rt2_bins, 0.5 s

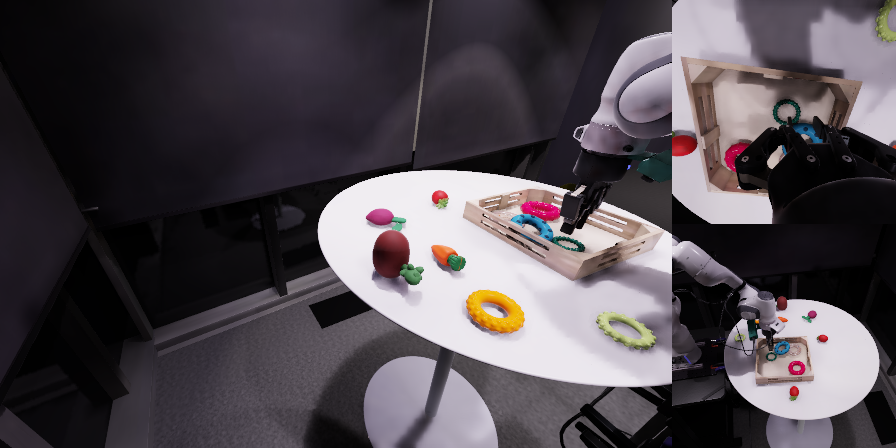R 488 -127 68, 0 0 -100, 0 100 0, 41. Camera 275 565 378, 77 -40 -49, -47 -88 -3

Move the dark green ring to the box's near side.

0 128 129 106 128 128 128 137
